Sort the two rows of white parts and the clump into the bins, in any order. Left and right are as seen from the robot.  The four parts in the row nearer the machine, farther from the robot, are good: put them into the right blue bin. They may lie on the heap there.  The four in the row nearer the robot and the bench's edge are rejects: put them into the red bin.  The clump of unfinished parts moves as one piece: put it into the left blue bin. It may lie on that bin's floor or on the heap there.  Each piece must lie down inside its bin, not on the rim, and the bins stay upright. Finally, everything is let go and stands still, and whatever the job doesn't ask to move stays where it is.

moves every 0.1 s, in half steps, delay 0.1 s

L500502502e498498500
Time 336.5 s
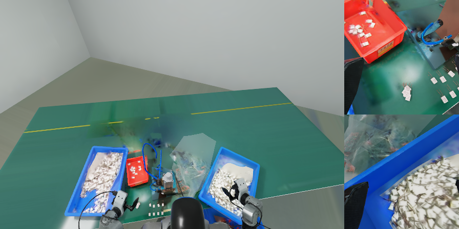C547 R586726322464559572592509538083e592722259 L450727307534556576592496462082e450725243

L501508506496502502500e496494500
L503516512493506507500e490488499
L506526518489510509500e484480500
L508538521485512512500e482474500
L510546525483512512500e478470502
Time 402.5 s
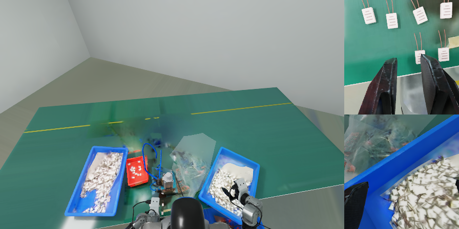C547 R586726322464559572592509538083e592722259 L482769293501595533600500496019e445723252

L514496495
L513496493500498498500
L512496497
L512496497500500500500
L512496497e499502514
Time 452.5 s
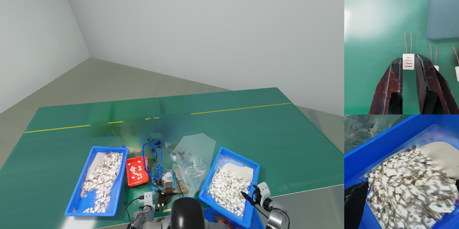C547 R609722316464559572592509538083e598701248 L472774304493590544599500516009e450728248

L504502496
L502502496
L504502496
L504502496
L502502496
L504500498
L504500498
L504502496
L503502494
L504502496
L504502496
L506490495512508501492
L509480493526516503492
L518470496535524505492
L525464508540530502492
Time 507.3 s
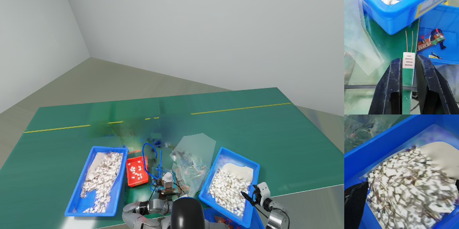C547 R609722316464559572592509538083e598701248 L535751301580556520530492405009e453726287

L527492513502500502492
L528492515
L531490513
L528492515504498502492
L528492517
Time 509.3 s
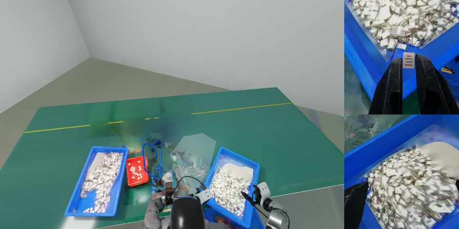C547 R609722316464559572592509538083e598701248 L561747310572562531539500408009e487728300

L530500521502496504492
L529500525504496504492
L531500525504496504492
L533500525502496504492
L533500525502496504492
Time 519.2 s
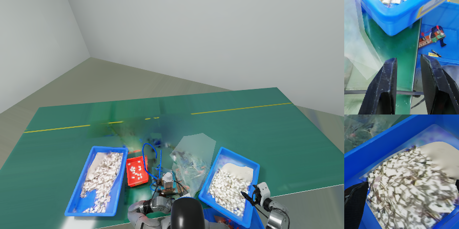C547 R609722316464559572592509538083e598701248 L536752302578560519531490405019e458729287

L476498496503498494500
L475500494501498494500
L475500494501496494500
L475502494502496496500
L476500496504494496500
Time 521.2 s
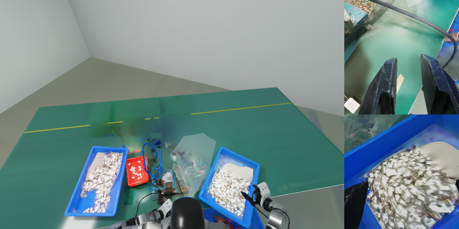C547 R609722316464559572592509538083e598701248 L509762299564563545563490423019e440715263

L466512503493470509500
L470510503493470507500
L482506500492480505500
L482506500492480505500
L482506500492478505500
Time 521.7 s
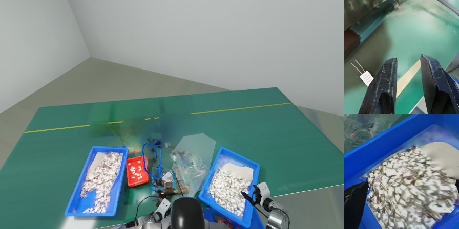C547 R609722316464559572592509538083e598701248 L503765301549569553578491439019e440715260

L482506498492478503500
L484508498490480503500e500500502
L482506498490480503500e500500504
L483506496490478503500
L485508493490480503500
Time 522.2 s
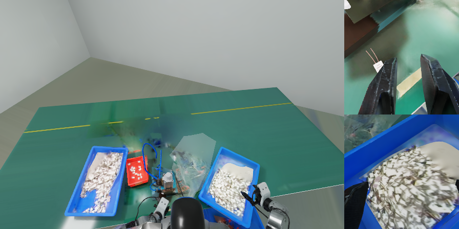C547 R609722316464559572592509538083e598701248 L499767302538573557588492452019e440716260

L490506497490482503500
L490506497490484503500
L490504497492486503500
L490502497492488501500
L492502497494488501500
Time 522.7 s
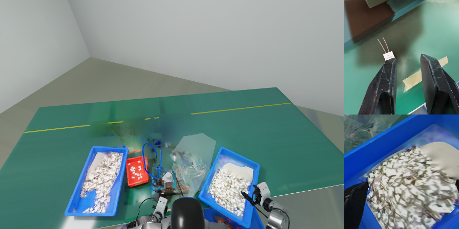C547 R609722316464559572592509538083e598701248 L496768302528577557593492465019e441718260

L492502497494488501500
L494502497496490500500
L494502497494490501500
L494502497494490501500
L492504497494488501500
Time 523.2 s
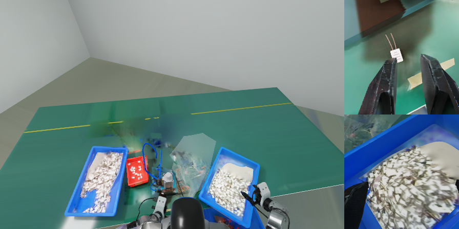C547 R609722316464559572592509538083e598701248 L494769302523579557596491473019e442719260

L492504497494488501500
L492504499492488501500
L490504497492488503500
L490504497492488503500
L492504497494492501500
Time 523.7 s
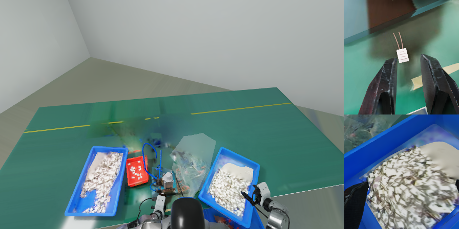C547 R609722316464559572592509538083e598701248 L493769303518581555598491481019e442721260

L496504496496494500500
L496504498498494500500
L496502498
L496502496e497494506
L497502494e497494506
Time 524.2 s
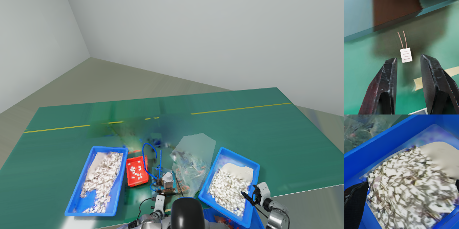C547 R609722316464559572592509538083e598701248 L492769303515582555599491485019e443721260

L497502494
L499504492
L497502494
L498502496
L497502494
L499502494
L497502494
L499502494
L499502494
L499502494
L500502496
L500502496
L500504498
L500506500
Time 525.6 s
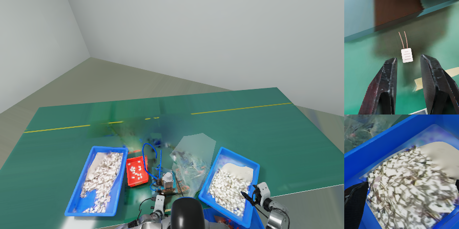C547 R609722316464559572592509538083e598701248 L492770303515582555599491486019e442721261

L500508502
L500508500
L502508500
L502508500
L502508500
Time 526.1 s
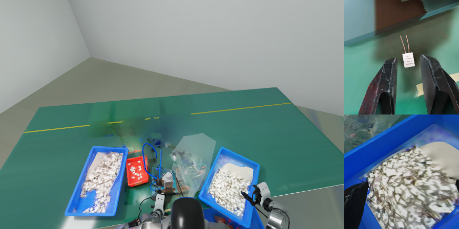C547 R609722316464559572592509538083e598701248 L492771305515582555599492486019e443722262

L500510498
L502510496
L502510496
L500510496
L500510496
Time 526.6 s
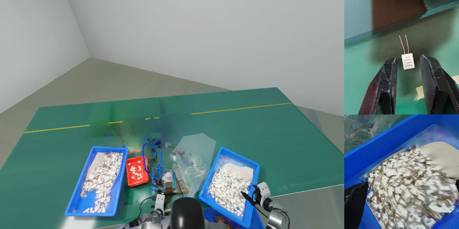C547 R609722316464559572592509538083e598701248 L492772305515583554599491487019e443723262

L500508496
L500504496
L500502496
L500502496
L500502496
L500502496
L500502496
L500502496
L500502496
L500502496
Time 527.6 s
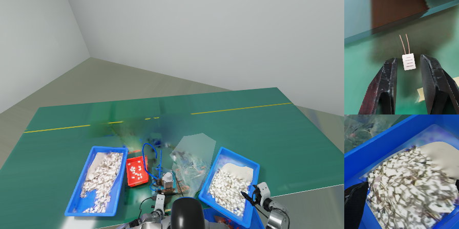C547 R609722316464559572592509538083e598701248 L492773305515582555599491486019e444723262

L500502496
L500502496
L500502496
hold
L500502496498502502481
L500502496498502502481
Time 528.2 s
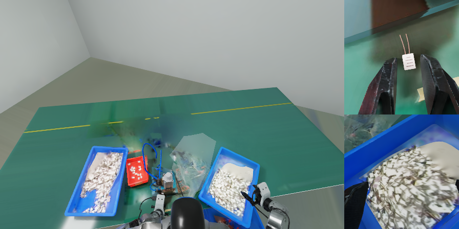C547 R609722316464559572592509538083e598701248 L492773305515582555599491486014e444723261

L500500498498500500491
L500500498498500500491
L500500498498500500491
hold
hold
hold
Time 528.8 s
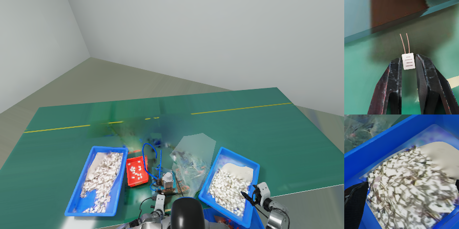C547 R609722316464559572592509538083e598701248 L492773305515582555599491486010e443723261

hold
L503490492506510499491
L505480485512520497491
L509470487518526496491
L520466494520530494491
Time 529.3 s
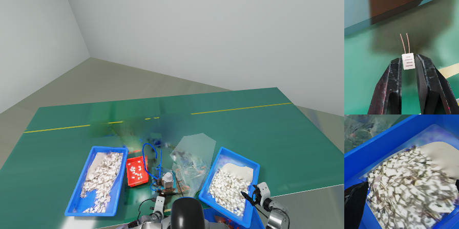C547 R609722316464559572592509538083e598701248 L491773302518582554597492479010e442720260

L528466495519534490491
L532472495515538490491
L536474497513542491491
L542480500511542491491
L540486500507542493491
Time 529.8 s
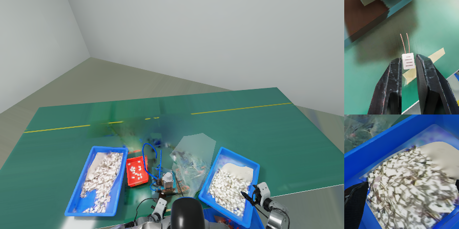C547 R609722316464559572592509538083e598701248 L496767300537575555588491453010e439714261

L540490500506540495491
L536492500506538497491
L534492499506534495491
L534490499504530496491
L532490501504528496491
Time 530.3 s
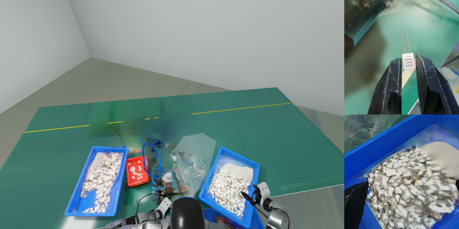C547 R609722316464559572592509538083e598701248 L505765300554571544570490430010e439714266

L534486501504526496491
L532486499503522494491
L532484499503522494491
L534482499505522493491
L534480501505520493491
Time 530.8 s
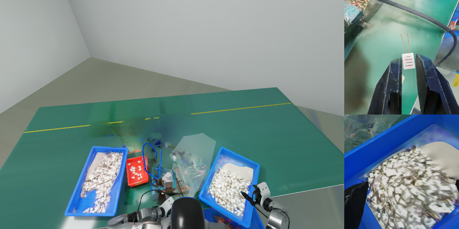C547 R609722316464559572592509538083e598701248 L511763300564569535556489418010e440716270

L534478501505518493491
L532478501505518491491
L534478499503518492491
L532478499503516492491
L532478501503514494491
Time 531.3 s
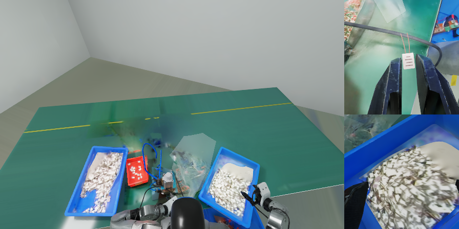C547 R609722316464559572592509538083e598701248 L518759300571565528544490411010e443718275

L532478499503514492491
L534476501503514492491
L532478501503512492491
L533480505503510494491
L531482505503508494491
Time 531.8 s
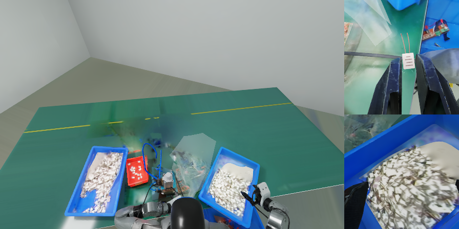C547 R609722316464559572592509538083e598701248 L525755300577561521534490407010e446721280

L531482507504506496491
L529486509504504496491e521504534
L531486511504504498491e524504536
L531488511504502496491
L533486511
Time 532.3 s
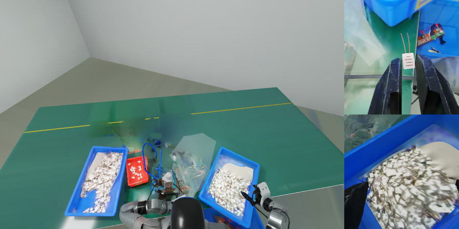C547 R609722316464559572592509538083e598701248 L532752300579558518528491405010e451723287

L530488515504500498491
L534486517
L532490517504498500491
L532490517
L530490519504496500491
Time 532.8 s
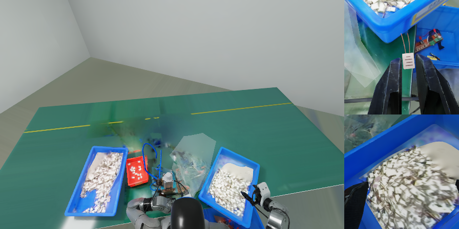C547 R609722316464559572592509538083e598701248 L539750301580557518527492404010e458726292

L530490521506494499491
L532490521506494499491
L532490521504494500491
L532492523504494502491
L532492521504492500491
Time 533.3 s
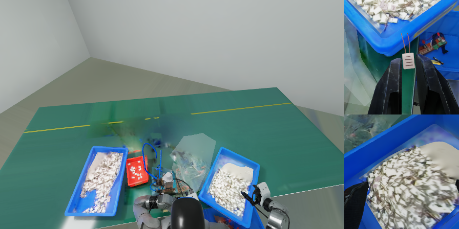C547 R609722316464559572592509538083e598701248 L546749303579557521529494405010e466728296

L532494523504492502491
L530492523504490502491
L534490523506490501491
L533494525504490502491
L533494525504490502491
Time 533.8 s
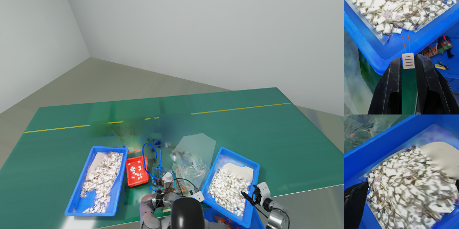C547 R609722316464559572592509538083e598701248 L552749306577558526534497406010e474729298

L533492525504490502491
L533494525504490502491
L533494525504490502491
L533496525504492502491
L533494527506492501491
